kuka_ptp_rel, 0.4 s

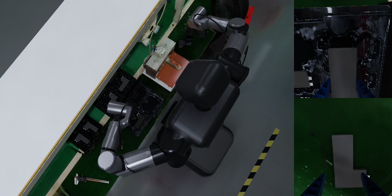R joints -9 -72 21 -78 106 -66 -117, 274 -501 45, 0 0 -100, -44 90 0, 49. L joints -63 68 -72 -119 -107 -73 115, 307 198 139, 0 0 -100, 100 -3 0, 31. Camera 139 212 1341, 9 -14 -99, -82 -57 0

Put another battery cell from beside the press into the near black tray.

R: PTP_REL {A1 -1.02, A2 3.84, A3 1.62, A4 5.20, A5 1.85, A6 2.55, A7 -2.79}
R: GRIP(49.9)
L: PTP_REL {A1 2.52, A2 -3.09, A3 -2.25, A4 3.91, A5 -3.78, A6 2.97, A7 0.12}
L: GRIP(20.0)
